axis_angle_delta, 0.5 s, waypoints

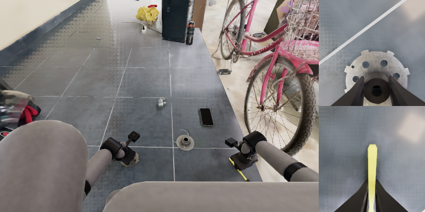R 388 -320 12, 0 0 -100, 38 -92 1, 9. L 436 210 23, 28 -19 -94, -57 -82 0, 32. Base. Camera 63 60 769, 70 0 -72, 0 -100 0

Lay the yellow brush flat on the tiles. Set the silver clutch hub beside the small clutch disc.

right position: 0.5 2.0 3.5; rotation: -0.88 -0.33 -0.35 0.2; gripper: 0.0
left position: -0.5 -1.5 2.5; rotation: 0.37 0.90 0.22 0.7; gripper: 2.2
